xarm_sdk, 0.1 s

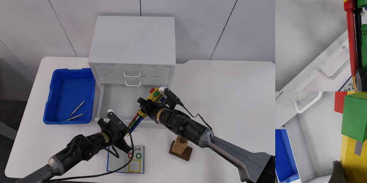R 320 2 255, 52 42 -74, -33 -70 -63, 44. L 235 88 230, 47 -48 -75, -70 -72 2, 6. Camera 1 7 1014, 46 4 -89, 2 -100 -4
right.set_servo_cartesian([319.9, 2.1, 255.3, -139.4, -12.8, -36.4])
right.set_gripper_position(376)
left.set_servo_cartesian([235.3, 87.9, 230.0, 178.3, -41.8, -43.0])
left.set_gripper_position(55)

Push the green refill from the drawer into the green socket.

right.set_servo_cartesian([319.6, 2.0, 255.1, -139.6, -12.8, -36.3])
right.set_gripper_position(0)
left.set_servo_cartesian([239.3, 82.1, 233.9, 178.0, -43.1, -42.8])
left.set_gripper_position(0)
